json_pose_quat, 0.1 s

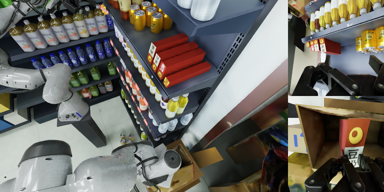R 466 -280 -419, -5 -3 -100, 96 28 -6, 26. L 287 423 158, 77 -37 -52, 43 90 -1, 88. Camera 353 -344 545, 13 52 -85, 97 -24 0
{"right": {"position": [0.466, -0.280, -0.419], "rotation": [0.013, -0.599, -0.800, 0.027], "gripper": 0.026}, "left": {"position": [0.287, 0.423, 0.158], "rotation": [0.477, 0.190, 0.851, -0.111], "gripper": 0.088}}

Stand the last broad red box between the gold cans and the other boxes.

{"right": {"position": [0.464, -0.278, -0.331], "rotation": [0.009, -0.594, -0.804, 0.019], "gripper": 0.000}}
